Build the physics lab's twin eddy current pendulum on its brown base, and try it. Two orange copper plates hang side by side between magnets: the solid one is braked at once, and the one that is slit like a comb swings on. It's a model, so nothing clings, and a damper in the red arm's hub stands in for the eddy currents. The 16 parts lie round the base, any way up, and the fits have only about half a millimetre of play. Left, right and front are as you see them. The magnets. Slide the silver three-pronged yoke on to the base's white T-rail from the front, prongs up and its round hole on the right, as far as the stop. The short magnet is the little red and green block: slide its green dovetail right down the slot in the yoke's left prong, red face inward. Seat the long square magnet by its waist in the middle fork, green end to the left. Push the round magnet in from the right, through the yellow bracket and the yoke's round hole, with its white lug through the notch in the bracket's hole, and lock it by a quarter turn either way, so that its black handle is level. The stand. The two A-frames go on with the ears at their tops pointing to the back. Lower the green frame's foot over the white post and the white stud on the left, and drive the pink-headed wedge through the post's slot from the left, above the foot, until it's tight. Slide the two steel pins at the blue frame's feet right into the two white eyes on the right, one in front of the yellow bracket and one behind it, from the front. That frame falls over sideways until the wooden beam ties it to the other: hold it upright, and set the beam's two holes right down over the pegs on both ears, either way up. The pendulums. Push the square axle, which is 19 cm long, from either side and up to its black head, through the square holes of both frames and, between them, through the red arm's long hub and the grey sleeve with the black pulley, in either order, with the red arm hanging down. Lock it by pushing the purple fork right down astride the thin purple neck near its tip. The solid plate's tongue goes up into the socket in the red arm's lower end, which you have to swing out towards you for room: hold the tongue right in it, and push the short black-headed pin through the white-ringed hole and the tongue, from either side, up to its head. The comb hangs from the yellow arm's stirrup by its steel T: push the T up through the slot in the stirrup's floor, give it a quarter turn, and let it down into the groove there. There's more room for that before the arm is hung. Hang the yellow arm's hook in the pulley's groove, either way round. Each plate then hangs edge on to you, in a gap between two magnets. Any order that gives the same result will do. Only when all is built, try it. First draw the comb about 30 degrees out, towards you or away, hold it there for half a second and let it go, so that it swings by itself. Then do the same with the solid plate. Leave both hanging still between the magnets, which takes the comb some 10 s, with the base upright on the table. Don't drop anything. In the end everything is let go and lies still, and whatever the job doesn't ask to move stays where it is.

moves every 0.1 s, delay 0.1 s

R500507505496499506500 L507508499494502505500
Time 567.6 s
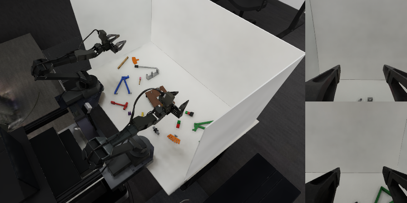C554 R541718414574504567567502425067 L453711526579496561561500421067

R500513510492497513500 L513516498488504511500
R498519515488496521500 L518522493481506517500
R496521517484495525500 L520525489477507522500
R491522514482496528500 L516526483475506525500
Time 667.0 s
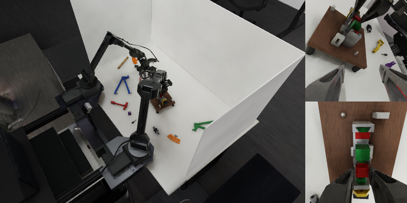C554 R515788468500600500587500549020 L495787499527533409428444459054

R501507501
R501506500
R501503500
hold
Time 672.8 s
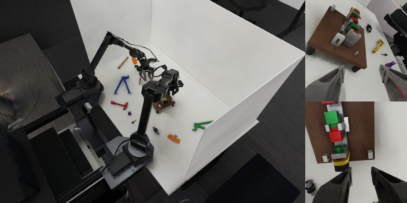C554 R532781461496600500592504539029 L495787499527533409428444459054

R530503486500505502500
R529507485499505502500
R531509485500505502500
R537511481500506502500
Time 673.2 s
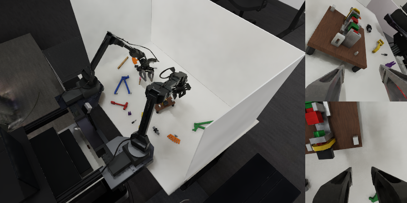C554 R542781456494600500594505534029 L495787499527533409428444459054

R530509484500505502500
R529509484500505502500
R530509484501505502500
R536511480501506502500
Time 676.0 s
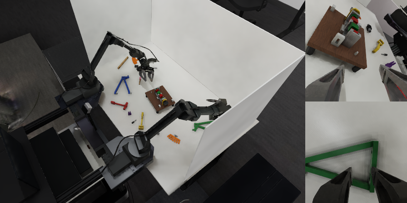C554 R607797420502597523600500493029 L495788499527533409428444459054

R512502492501502499500
R511502491502502499500
R510502490502503499500
R511503490501503499500
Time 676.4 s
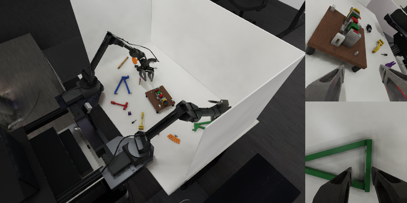C554 R610797418503597524600499491029 L495788499527533409428444459054

R511502491501503499500
R508501492
R506501493
R504501494
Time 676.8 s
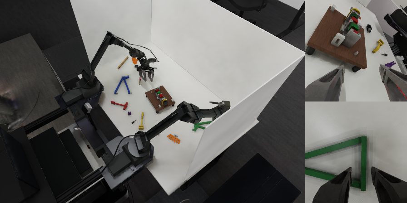C554 R612798417504597525599498489029 L495788499527533409428444459054

R504500495
R504500496
R504500496
R503500495
R501501497
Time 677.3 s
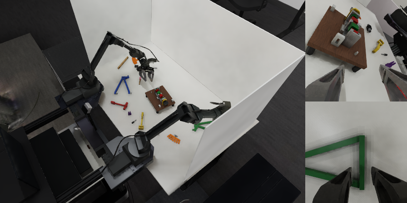C554 R613798416505597525599498488029 L495788499527533409428444459054

hold
hold
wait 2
R500508503
R501515504
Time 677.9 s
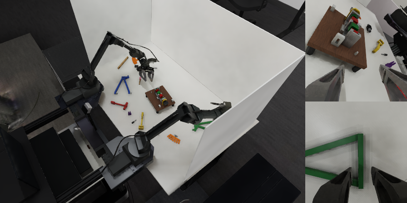C554 R613798416505597525599498488029 L495788499527533409428444459054

R502518504
R503515505
R502510505
R501508505
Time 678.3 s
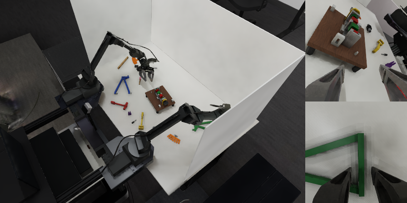C554 R614804416504597525599499487029 L495788499527533409428444459054

R502506506
R501507506
R501507507
R501507508
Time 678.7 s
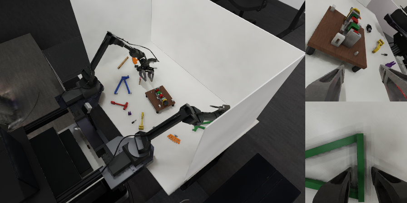C554 R614807416505597525599499487029 L495788499527533409428444459054

R500504507
R500500506
R499499505
R499499505
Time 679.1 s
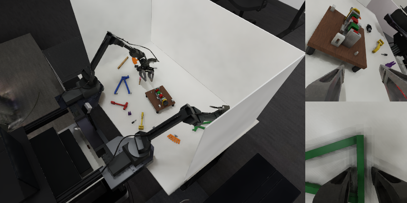C554 R614809417505597525599499487029 L495788499527533409428444459054

R499499505
R499499505
R499499504
R500499503
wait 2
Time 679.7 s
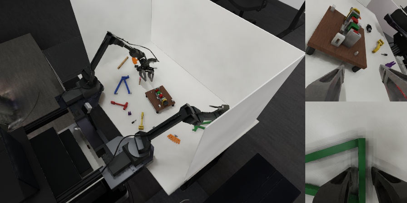C554 R614809418505597525599498488029 L495788499527533409428444459054

hold
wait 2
R500500500
R500500500500500500471
R500500500500500500471
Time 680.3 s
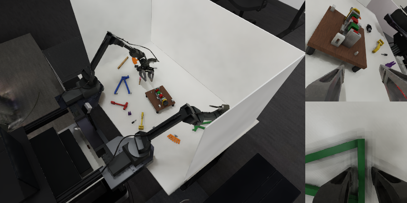C554 R614809418505597525599498488023 L495788499527533409428444459054

R500500500500500500483
R500500500500500500491
R500500500500500500491
R500500500500500500491
R500494500
R499487500
R500475501
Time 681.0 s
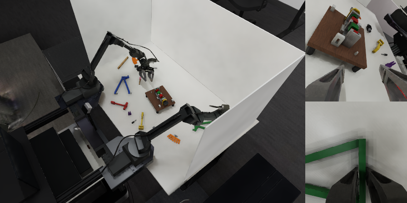C554 R614809418505597525599498488010 L495788499527533409428444459054

R501463501
R503466502
R503476501
R503485501
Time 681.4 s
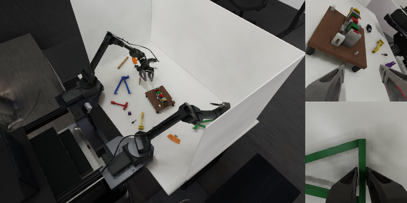C554 R613803418503597525599500489010 L495788499527533409428444459054

R503487501
R503488501
R503488501
R502490501
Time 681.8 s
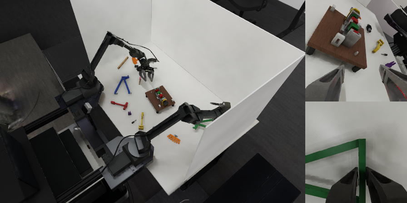C554 R613801418504597525599499488010 L495788499527533409428444459054

R501495501
hold
hold
hold
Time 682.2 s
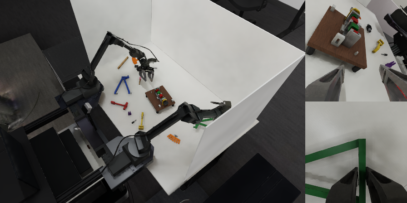C554 R614799418505597525599498488010 L495788499527533409428444459054

R489496502501500503491 L504492495504504498469
R479493506501500506491 L508483490509508496469
R462488511503500512491 L513469481516514492481
R450486515503500516491 L517458474521518489500
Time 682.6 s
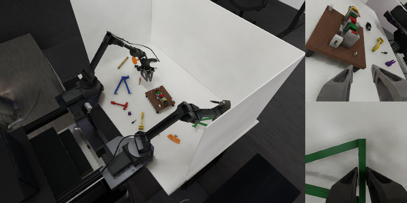C554 R610797419501597526599502488010 L495785497523537410425448459026

R442484517504500520491 L519451469525520487500
R440482518505500521491 L518448468526521485500
R437483518505500522491 L516448466527521484500
R437483518504500522491 L515447465527521484500
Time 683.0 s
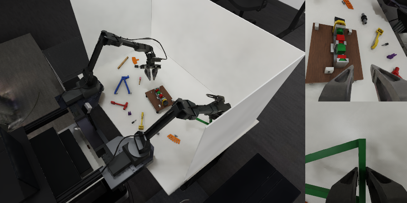C554 R592790425481593531596524488010 L501771486509559420410470468025

R437483519504500523491 L513447463527520483500
R436484518505499523491 L511447462527520483500
R436483518505499524491 L510447462528519481500
R436483518505499524491 L509446462527518480500
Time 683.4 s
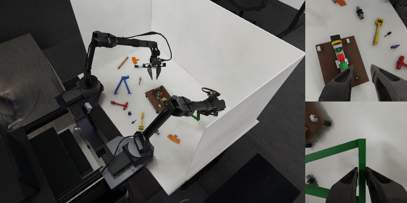C554 R571783431458584535587548490010 L504754474503581441401494487025

R436483518505499524491 L508450463526516480500
R436482517505499524491 L508453465524514480500
R436482517504499525491 L508462471519511483500
R437482517504499526491 L508470476515509486500
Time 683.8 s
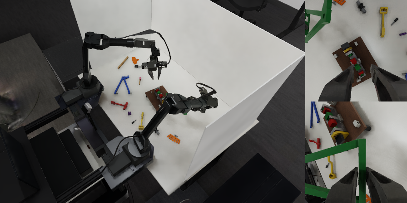C554 R550775438438568539572569493010 L506740461511593466402515509025

R437481517504499527491 L507481487509505492500
R437481517504499527491 L505488496504501495500
R440482517504499527491 L504493500501499497500
R443482516503500526491 L504494501
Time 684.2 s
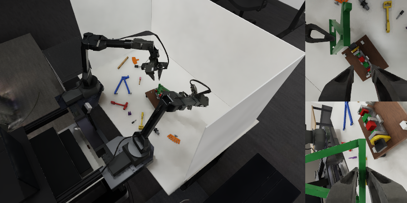C554 R529768444421546540549587497010 L507735456516595474404521519025

R453486513502500523491 L503494501
R463489510501500519491 L503494501
R479495505501500512491 L503494500
R489500501500500507491 L502496500
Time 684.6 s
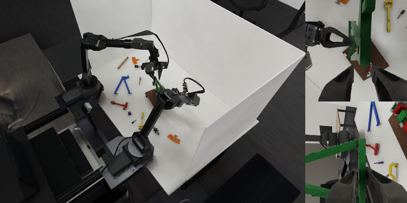C554 R515762449413526541528596499010 L508734456518595475404522518025

R495503499500500504491 L501497500
R497504498500500504491
R497504498500500503491
R497505498500500503491
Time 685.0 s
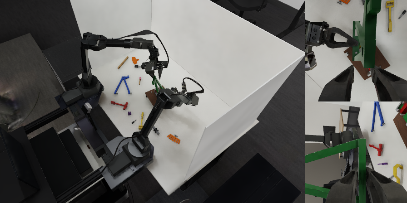C554 R513761449412524541526597499010 L508734456519595475404523517025

R498505499
R499505499
R499503499
R500502499
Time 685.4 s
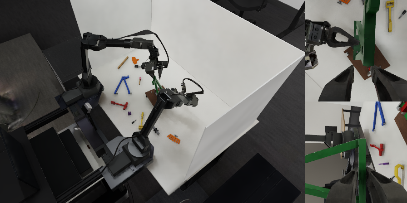C554 R513762449411522541524597499010 L508734456519595475404523517025

hold
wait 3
L502508498
L504514496
L504518495500499500500
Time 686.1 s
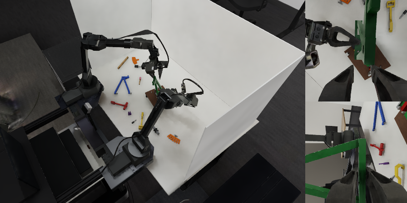C554 R513762449411522541523597499010 L509734456520595475405524517025

L502521495
L501521495
L501520496
L501519497
